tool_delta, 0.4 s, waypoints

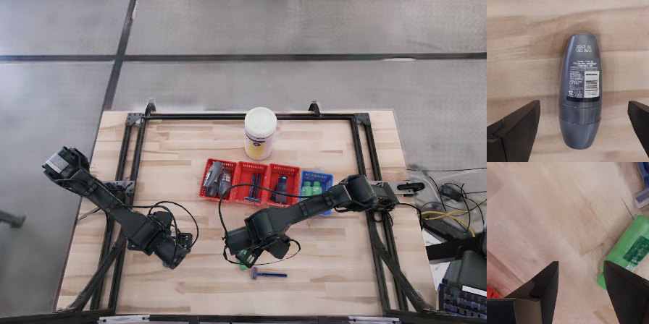R 36 962 160, -5 100 2, -61 -1 -80, 32. L -259 977 145, 0 100 0, 100 0 -7, 64. Camera 1050, -1 91 41, 100 1 0

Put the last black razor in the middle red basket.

R583548505498496438501 L500500500500500500501
